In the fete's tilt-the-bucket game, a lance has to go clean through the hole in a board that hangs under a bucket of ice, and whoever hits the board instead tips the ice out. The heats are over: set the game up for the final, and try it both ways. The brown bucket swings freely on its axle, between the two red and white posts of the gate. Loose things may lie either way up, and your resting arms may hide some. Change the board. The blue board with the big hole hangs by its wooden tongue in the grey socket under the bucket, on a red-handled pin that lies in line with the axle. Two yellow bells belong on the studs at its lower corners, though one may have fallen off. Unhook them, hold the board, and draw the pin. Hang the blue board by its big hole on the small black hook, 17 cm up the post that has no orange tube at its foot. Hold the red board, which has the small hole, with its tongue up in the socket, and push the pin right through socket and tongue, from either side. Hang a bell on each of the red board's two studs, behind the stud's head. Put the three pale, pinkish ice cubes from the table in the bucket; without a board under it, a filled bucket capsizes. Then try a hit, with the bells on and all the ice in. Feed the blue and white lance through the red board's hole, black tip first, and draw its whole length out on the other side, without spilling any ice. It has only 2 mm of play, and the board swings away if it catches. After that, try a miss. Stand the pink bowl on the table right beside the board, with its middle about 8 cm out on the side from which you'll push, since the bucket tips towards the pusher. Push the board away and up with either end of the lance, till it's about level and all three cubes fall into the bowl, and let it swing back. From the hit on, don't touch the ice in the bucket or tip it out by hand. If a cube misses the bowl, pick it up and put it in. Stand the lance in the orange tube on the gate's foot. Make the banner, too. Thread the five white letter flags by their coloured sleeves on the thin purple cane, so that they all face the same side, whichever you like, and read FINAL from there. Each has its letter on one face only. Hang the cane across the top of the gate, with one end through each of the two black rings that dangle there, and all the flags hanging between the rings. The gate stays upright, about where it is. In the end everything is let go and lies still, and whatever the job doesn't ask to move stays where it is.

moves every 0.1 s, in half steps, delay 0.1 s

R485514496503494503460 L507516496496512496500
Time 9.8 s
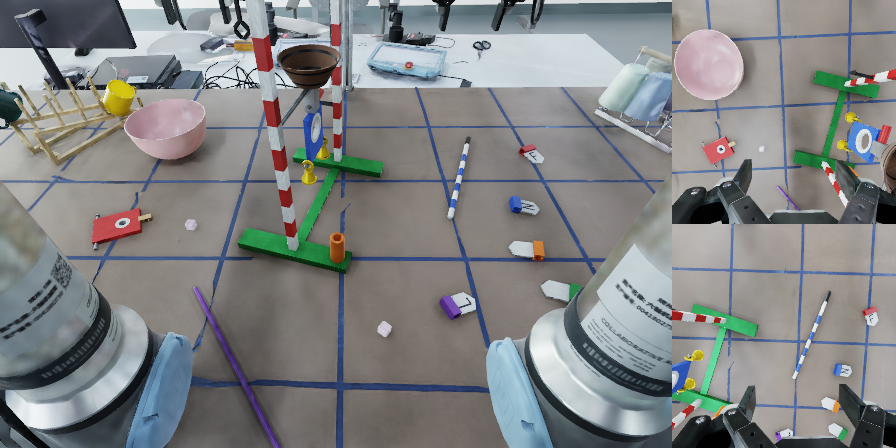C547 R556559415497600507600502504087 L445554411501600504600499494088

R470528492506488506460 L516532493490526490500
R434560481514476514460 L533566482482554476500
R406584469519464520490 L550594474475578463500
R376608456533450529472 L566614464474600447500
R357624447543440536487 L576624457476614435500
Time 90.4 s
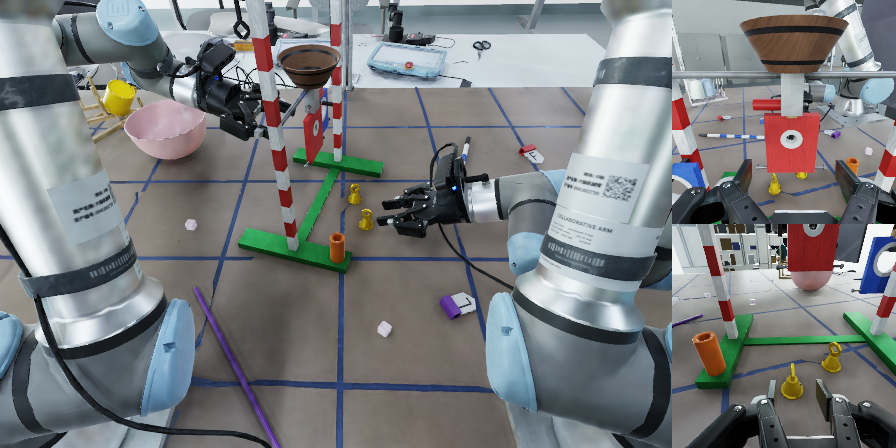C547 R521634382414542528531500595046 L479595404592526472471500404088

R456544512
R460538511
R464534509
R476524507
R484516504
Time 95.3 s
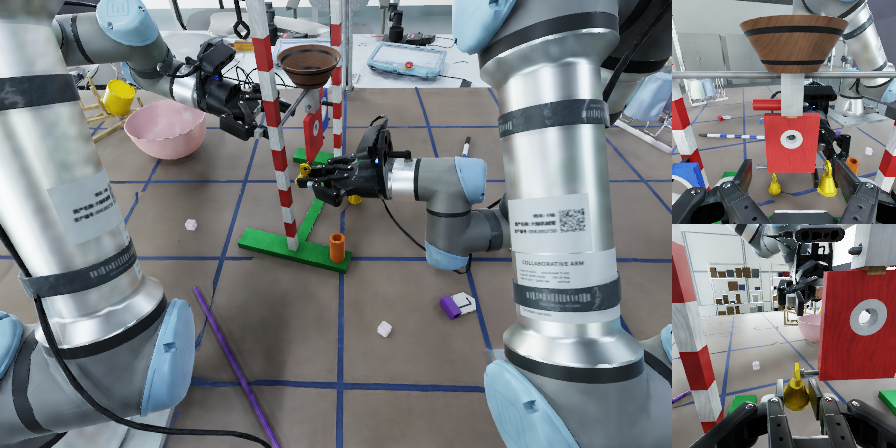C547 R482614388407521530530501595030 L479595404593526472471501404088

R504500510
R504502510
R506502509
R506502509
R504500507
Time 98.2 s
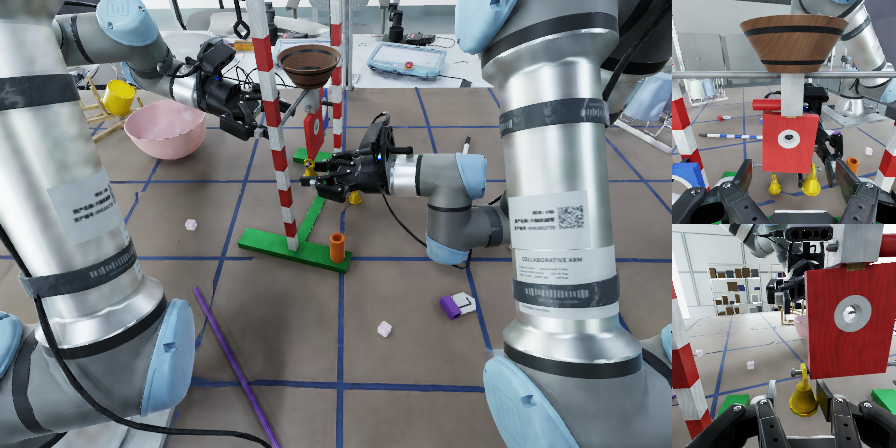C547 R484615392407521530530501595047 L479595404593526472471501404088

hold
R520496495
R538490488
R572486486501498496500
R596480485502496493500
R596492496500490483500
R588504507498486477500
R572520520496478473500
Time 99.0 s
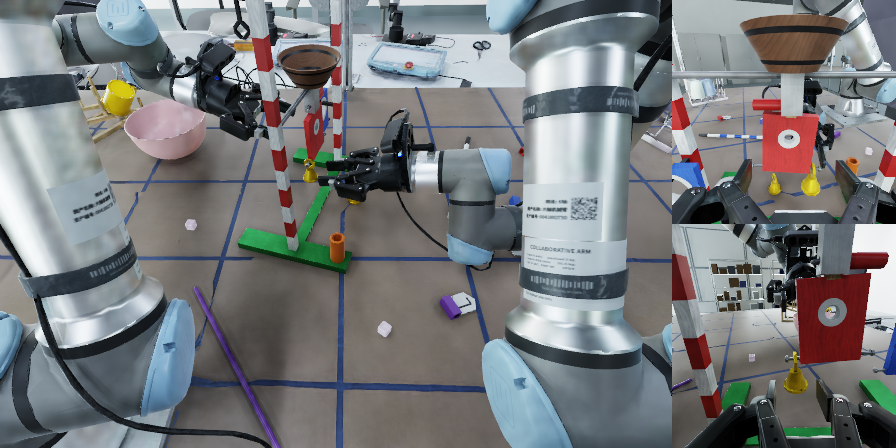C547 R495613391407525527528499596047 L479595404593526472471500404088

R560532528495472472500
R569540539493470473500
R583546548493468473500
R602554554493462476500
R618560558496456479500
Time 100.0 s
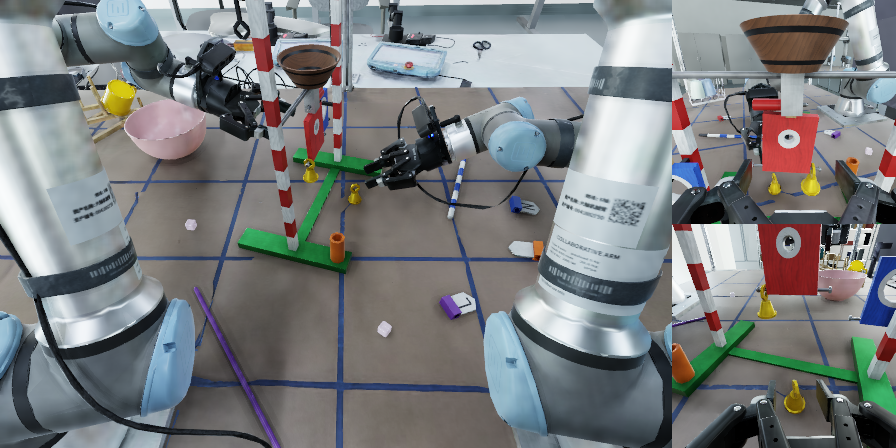C547 R516629404410544494493500600047 L479595404593526472471500404088

R510526507499474504500
R503512503500486503500
R500506500499494501500
hold
hold
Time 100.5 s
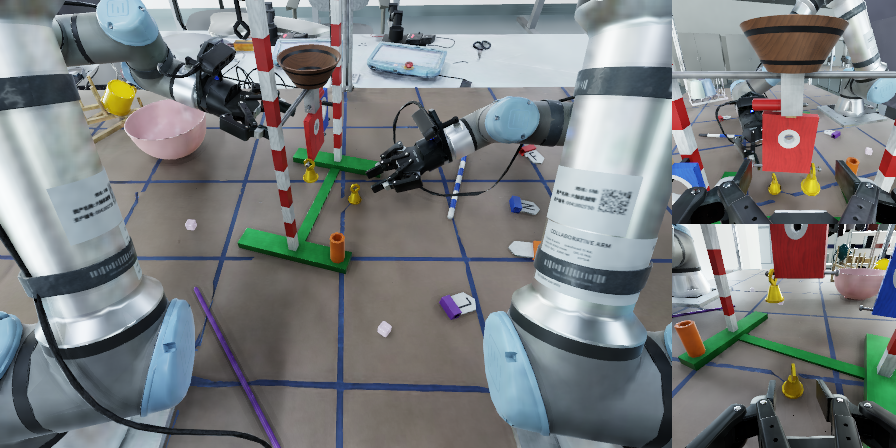C547 R518632405411542484482500598047 L479595404593526472471500404088

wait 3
R486514497500496500500
R470528495500492500500
R456544492500490500500
R445554489500488500500
R448550489500492500500
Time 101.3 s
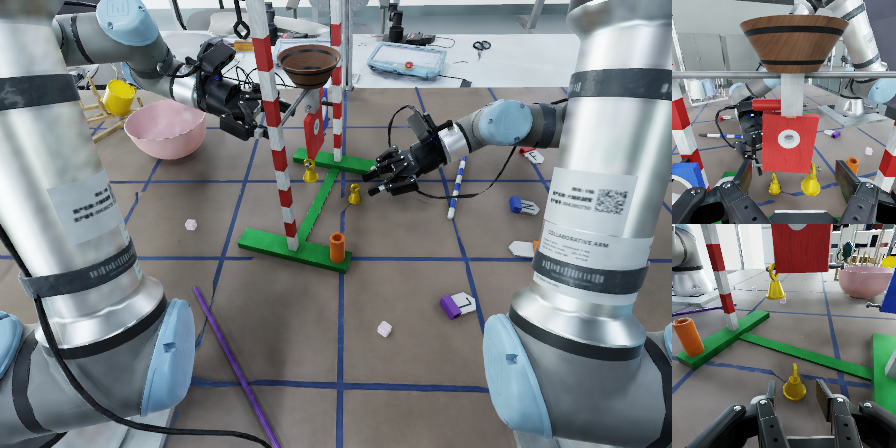C547 R514636404411542481479501598047 L479595404593526472471500404088

R455544491
R469530494
R480518497
R490510498501500501460
R494504500501500501460
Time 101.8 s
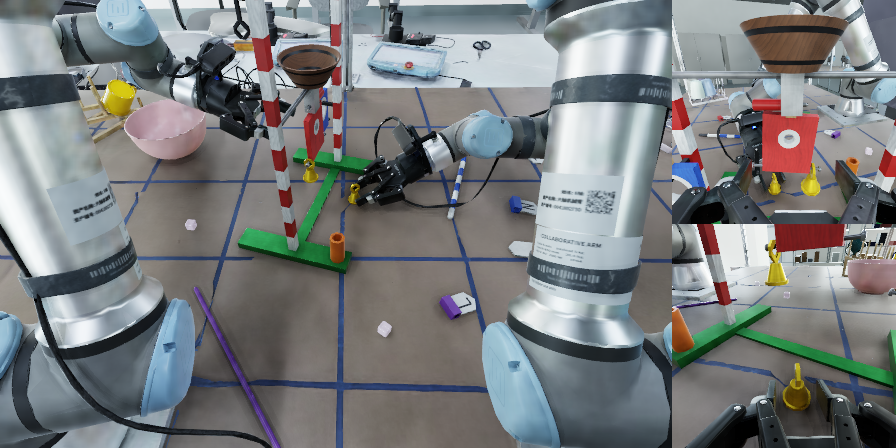C547 R509641403412542479477501597047 L479595404593526472471500404088

R497502500501500501460
hold
R499500499500500500467
R499500499500500500470
R499500499500500500470
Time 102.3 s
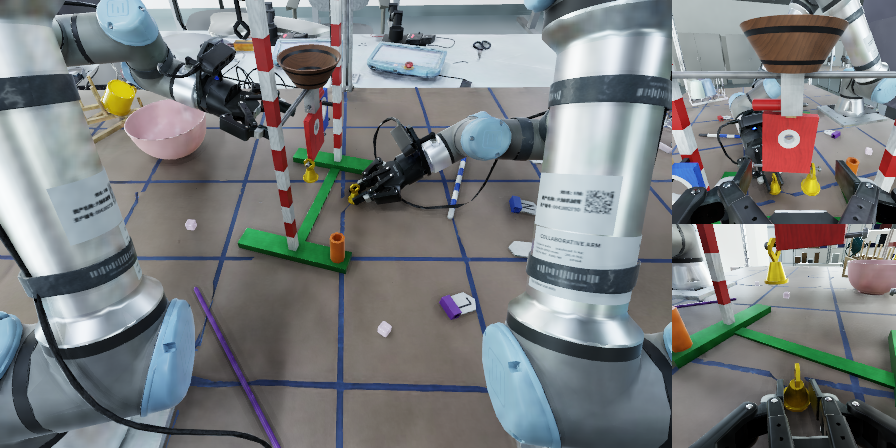C547 R508641403412542479477500597030 L479595404593526472471500404088

R501500499500500500470
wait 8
R500478500
R499458501
R494422511502512490490
R490392524502524482490
R482374534501544469490
R480366542501560460490
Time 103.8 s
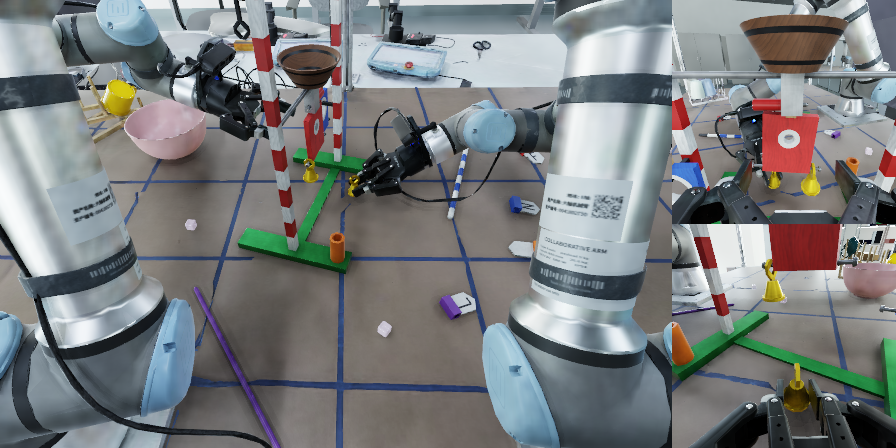C547 R508632405413546484483501598030 L479595404593526472471500404088

R472360546501574463490
R468354550502586473490
R447392551503576483490
R428432553503562492490
R427468543503544497490
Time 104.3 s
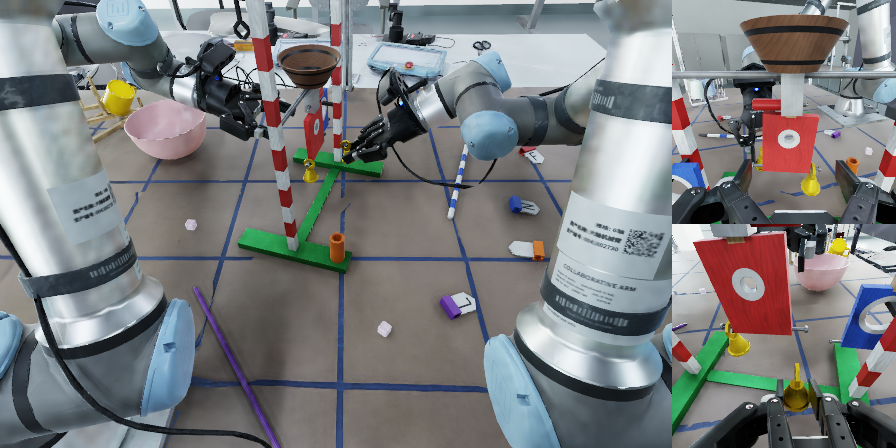C547 R503615412422561514519502598030 L479595404593526472471500404088

R432496533503526500490
R452506522501514501490
R469506514501506501490
R483504508
R490502504
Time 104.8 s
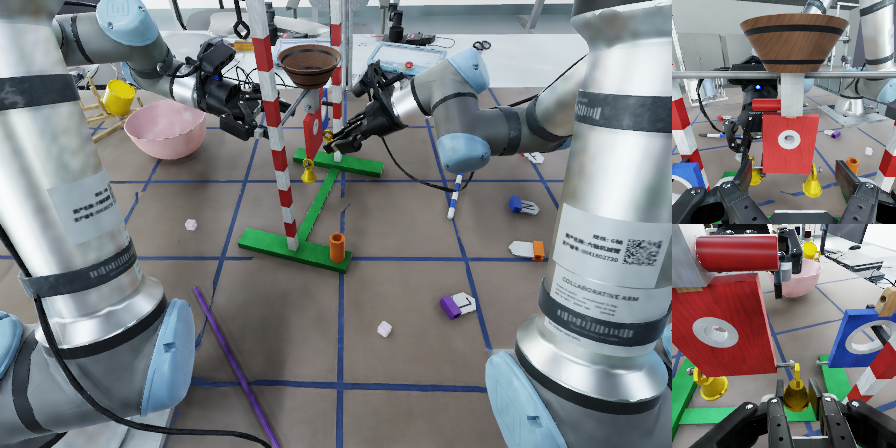C547 R495615416424560523530501595030 L479595404593526472471500404088

R494500503
hold
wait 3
R499498501503500500490
R499496504506500500490
R499496504507498499490
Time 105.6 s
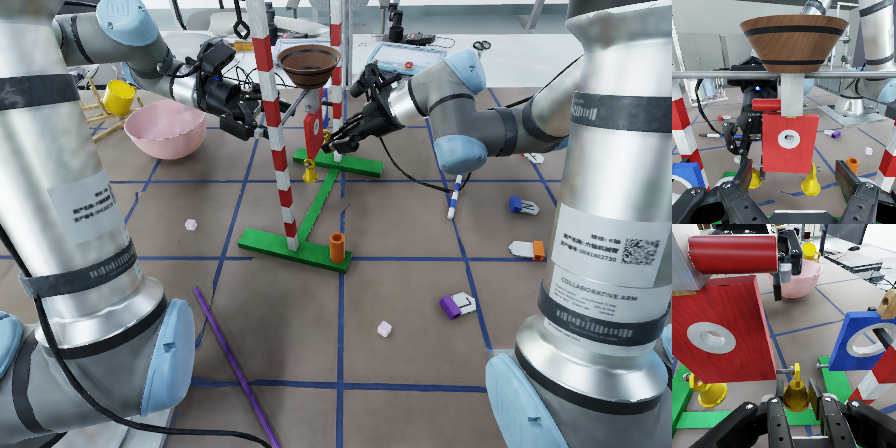C547 R494614416424560524530500595030 L479595404593526472471500404088

R499496504509498497490
R500498503507498499490
R499498501507498499490
R497498500507498499490
R497498497507498499490
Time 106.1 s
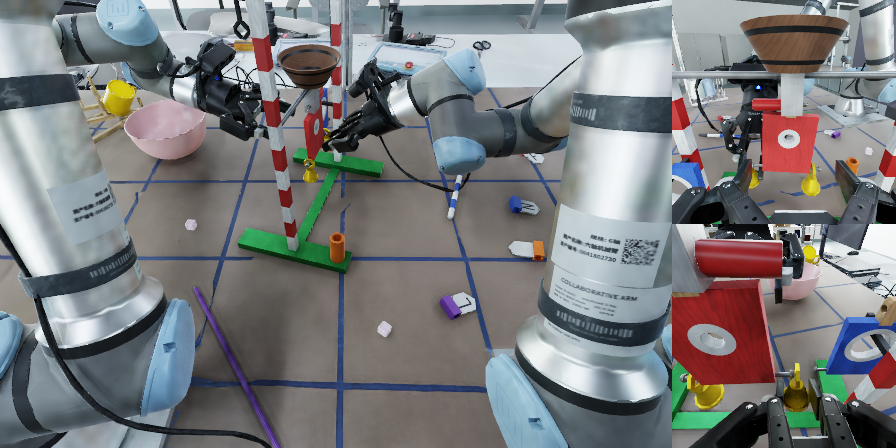C547 R494614417424559526529496596030 L479595404593526472471500404088

R497500494
R499502493
R499502493
R499502490
R499502490
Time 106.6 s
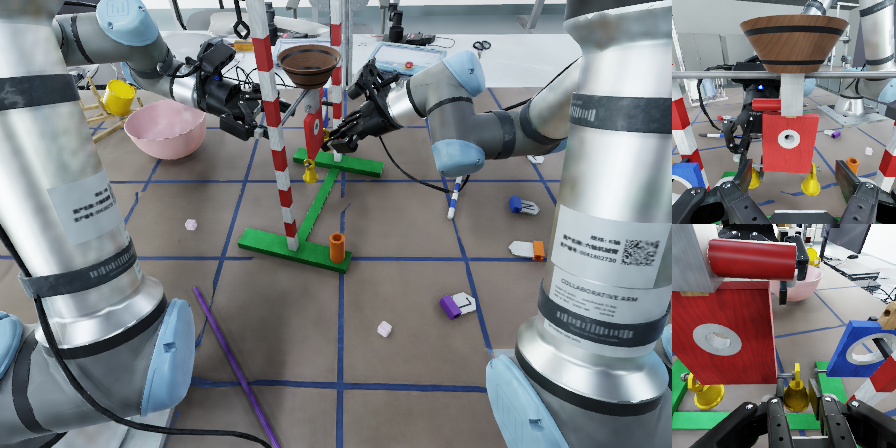C547 R493614416424559527529494596030 L479595404593526472471500404088

R499502490
R499500490
R497498491
R497498491
R497498491
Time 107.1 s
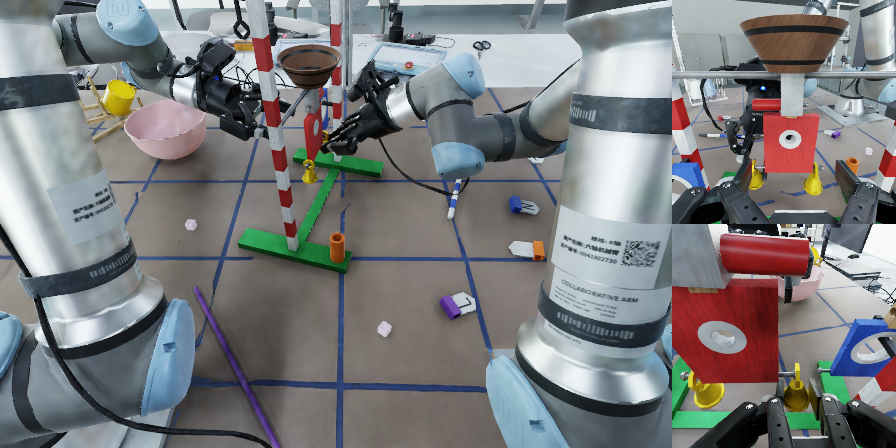C547 R493614415424559527528494596030 L479595404593526472471500404088

R499498490
R499498490
R499498490
R499500490
R499500493
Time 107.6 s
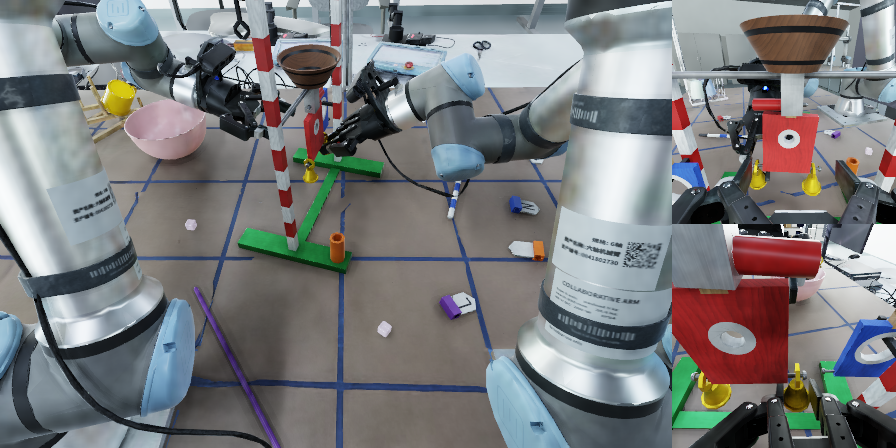C547 R493614414424559527528494596030 L479595404593526472471500404088

R500500494
R500498497
hold
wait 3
R500500497 L495510486501504507460
R501502496 L488520473501508513460
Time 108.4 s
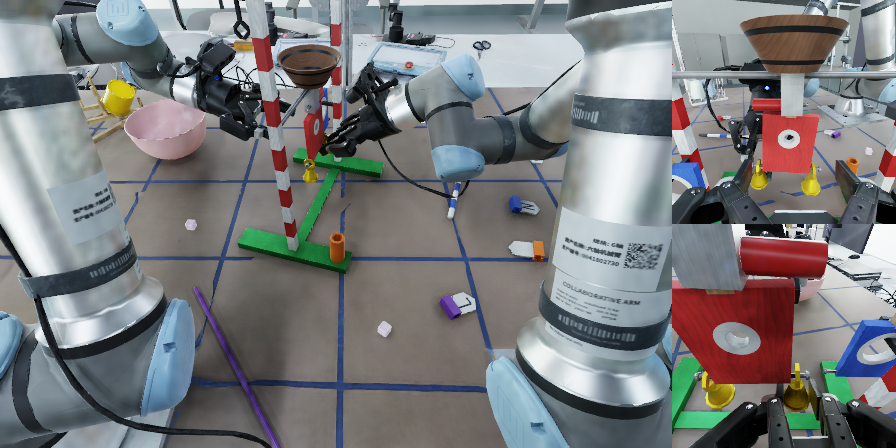C547 R492614414424559527529493596030 L479595404592526472471500404088

R500502497497500500517 L470546443504514530460
R500502497500500500517 L452570419505520543490
R516490493500500500517 L425596403507522562462
R528478489500500500517 L403618397510520577477
R554464470493506498500 L377628407514512592491
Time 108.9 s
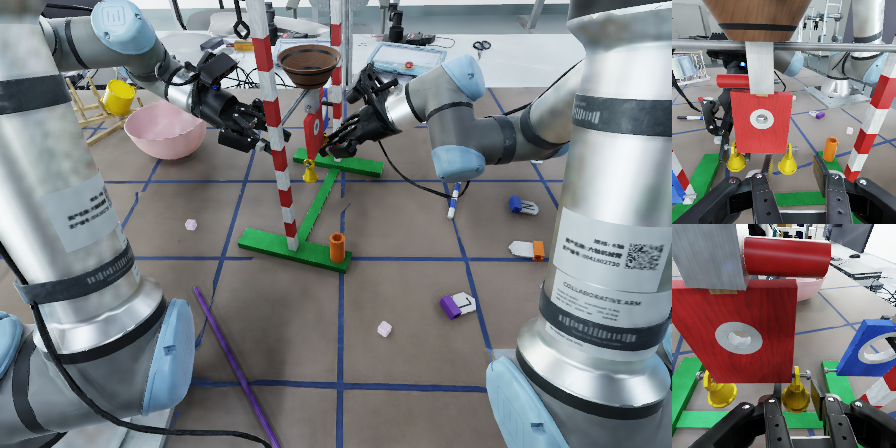C547 R493613413424559526528494596047 L472604393582545465462496407047

R573454452487510496491 L358632420517506601491
R574472409468528487491 L337626441524492608500
R567494371449544477491 L322616458528482612500
R558520335435562468490 L311594477534470612500
R551538311426572461500 L306572490538460608500
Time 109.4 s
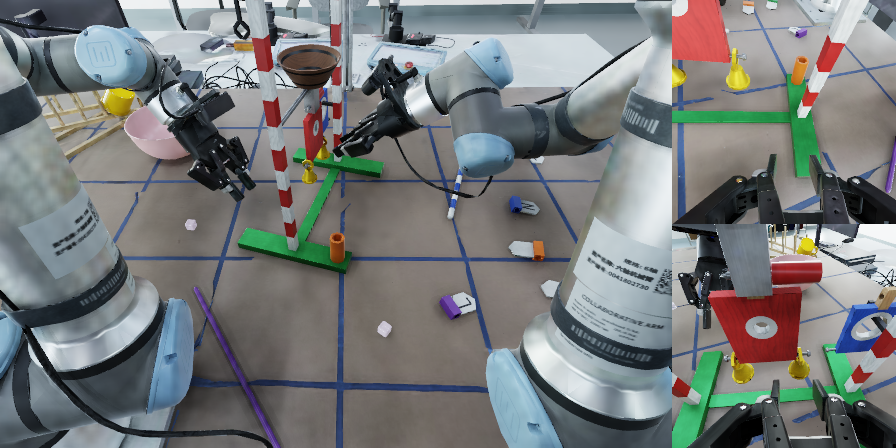C547 R503609401431568526540506591038 L450624383547584472468486406038

R549548297424582456500 L320544499539456595500
R550552290424586454500 L337522504540456584500
R550552287430590451500 L371506505533462566500
R553552287434590452500 L401498504528470549500
R549554286443588455500 L435496502518480530500
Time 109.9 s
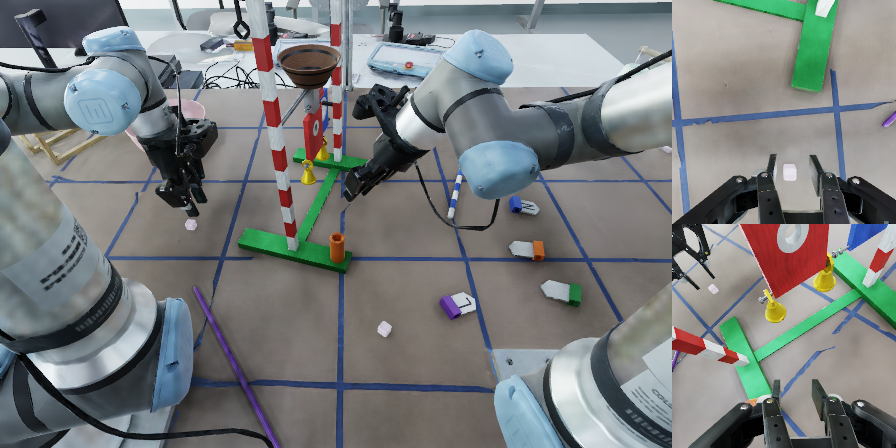C547 R509617370460590518578523559037 L426629383508600495493496400038

R546554286450584457500 L462496501511488517500
R542554290457576458500 L480498500506494509500
R540552294462570458500 L489498500503496506500
R537546317472560463500 L494500500
R535540338478552466500
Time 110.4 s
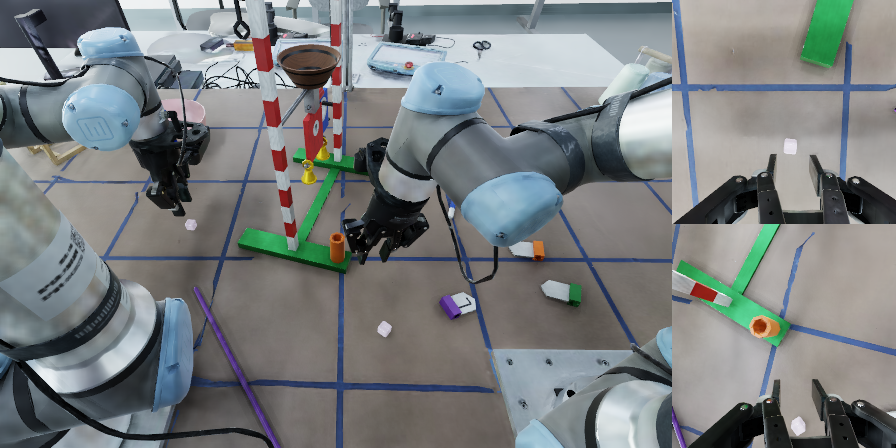C547 R515625339486599505598513517037 L421629383500600500498500400038

R530530373486540471500
R526524403490530479500
R517516437495518486500
R511510462497510491500
R506506480499506496500
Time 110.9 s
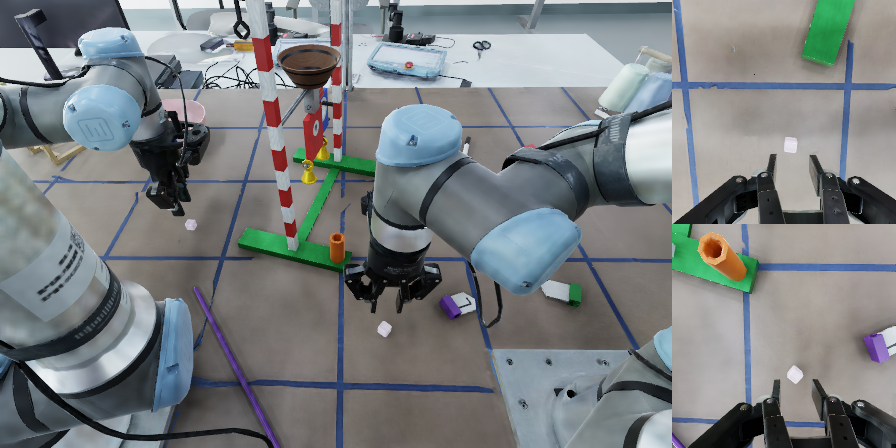C547 R519628323499600500600501500037 L421629383500600500499500400038

R504502490
R501502496
hold
hold
hold
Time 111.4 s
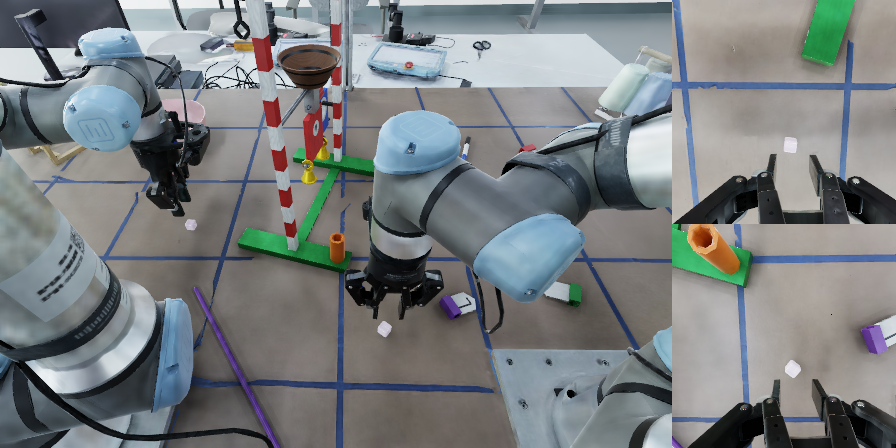C547 R519628321500600500600500498037 L421629383500600500499500400038

R501504499499512499500 L500520500500508500500
R500508500499524499500 L499540501500514500500
R500514500499546499500 L499566501500522500500
R500520500500566500500 L499584501500526500500
R499524501500580500500 L499582501500522500500
R500526500500590500500 L499574501500516500500
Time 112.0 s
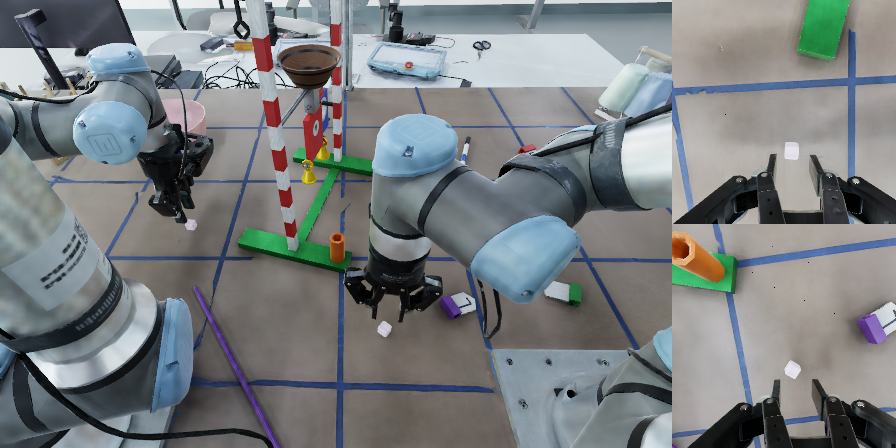C547 R519630321500600500597500478037 L421637383499600500489500401038

R499532501500590500500 L500552500500508500500
R499536501500586500500 L500532500
R499550501500566500500 L500518500499502499462
R500564500500544500500 L500510500499502499462
R500562500500526500500 L500504500500500500462
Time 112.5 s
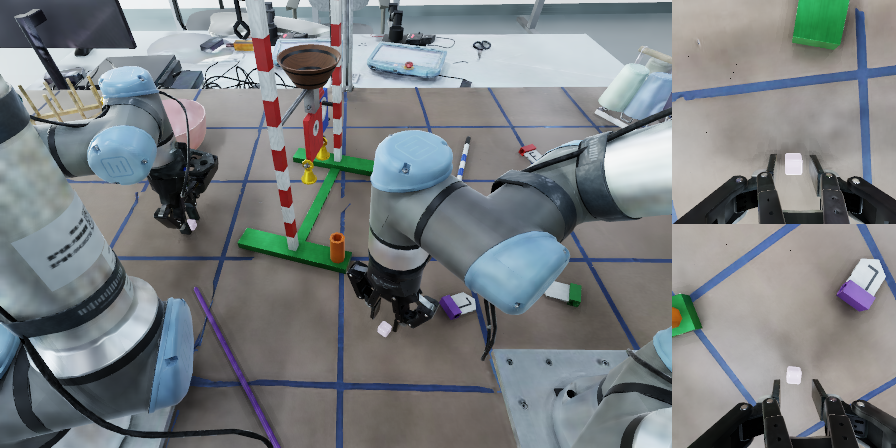C547 R519636322500600500580500440037 L421643383500600500486500401038

R500558500500512500500
R500542500500506500500 L500500500500500500473
R500528500 L500500500500500500482
R500516500500502500463 L500500500500500500482
R501508499500500500463 L500500500500500500482
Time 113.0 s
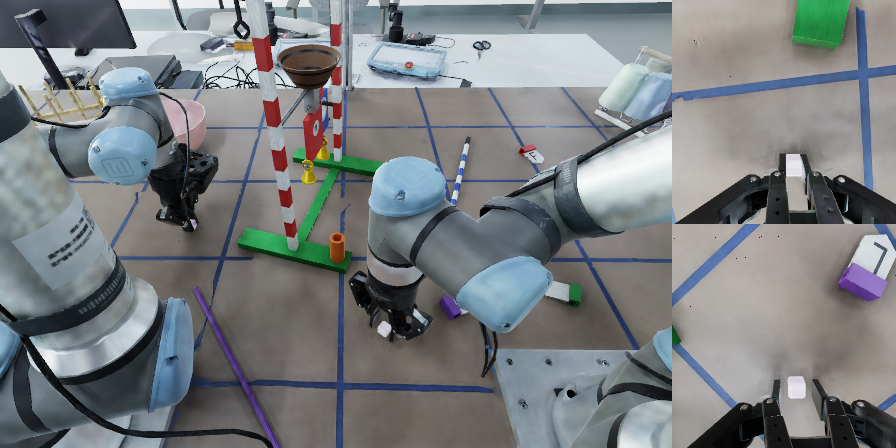C547 R519643322500600500576500435037 L421643383500600500486500401018

R501504499500500500463
hold
R500502500500500500478
R500500500500500500482
R500500500500500500482
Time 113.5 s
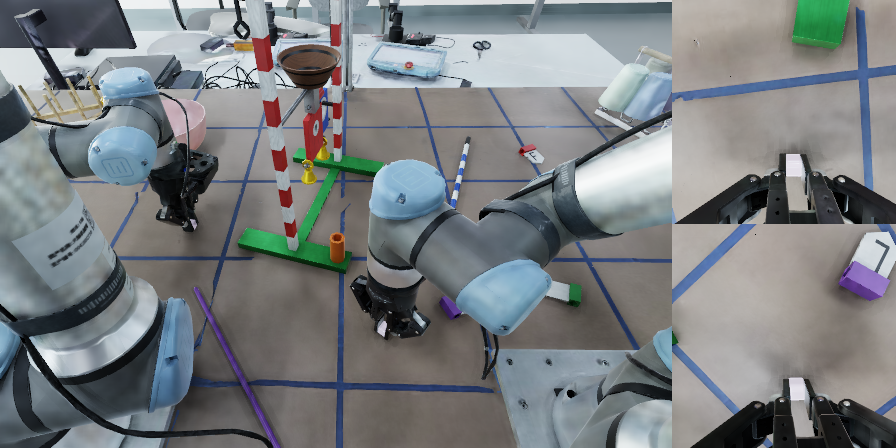C547 R519643321500600500576500435018 L421643383500600500486500401018

R500500500500500500482
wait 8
R500480500 L500480500
R500458500 L500460500
R497424517500498500490 L508422503500496497490
R492398532500496500490 L517390509500492497490
R487380573500490500490 L545362515497478494490
R484372607500486500490 L569342520496468490490
R486364638500480500490 L593328518493456490490
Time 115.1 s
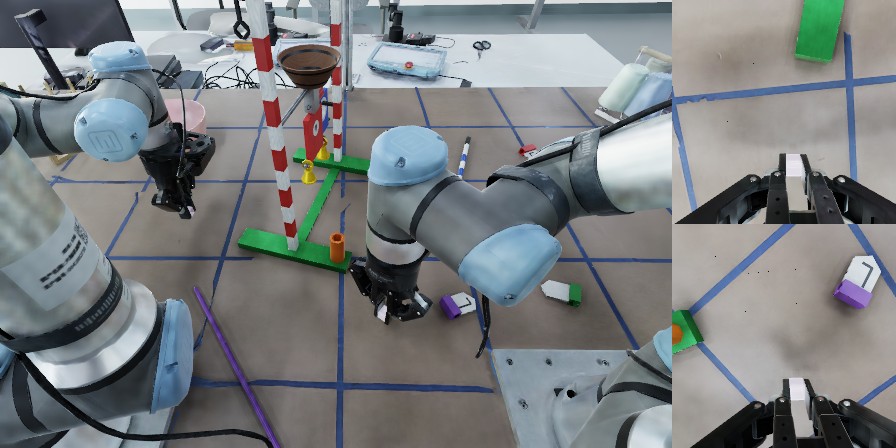C547 R518630327500600500578500437018 L424629384501600499491499400018

R492358658500478500490 L612318515490446490490
R503352667500476500490 L624312513490438493490
R511346670500474500490 L631310515490430496490
R527342666500474500490 L631308521493424498490
R537336662500474500490 L630306525493418501490
